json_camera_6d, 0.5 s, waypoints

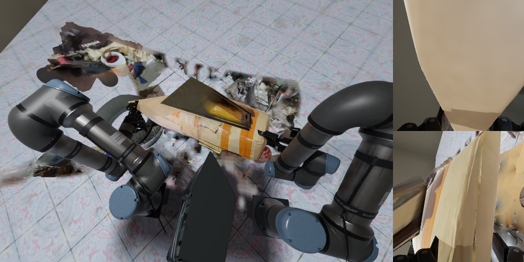R 322 16 733, -73 -39 55, 42 38 83, 68. L -360 -161 864, 9 -81 57, 5 58 81, 54. Camera 1017, -7 -38 -92
{"right": {"position": [0.322, 0.016, 0.733], "rotation": [0.533, -0.839, 0.110, 0.420, 0.376, 0.826], "gripper": 0.068}, "left": {"position": [-0.360, -0.161, 0.864], "rotation": [0.995, 0.041, -0.096, 0.054, 0.579, 0.813], "gripper": 0.054}}

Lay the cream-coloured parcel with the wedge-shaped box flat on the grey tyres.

{"right": {"position": [0.160, -0.070, 0.782], "rotation": [0.318, -0.935, 0.157, 0.416, 0.286, 0.863], "gripper": 0.028}, "left": {"position": [-0.552, -0.088, 0.846], "rotation": [0.984, -0.179, 0.001, 0.103, 0.570, 0.815], "gripper": 0.015}}
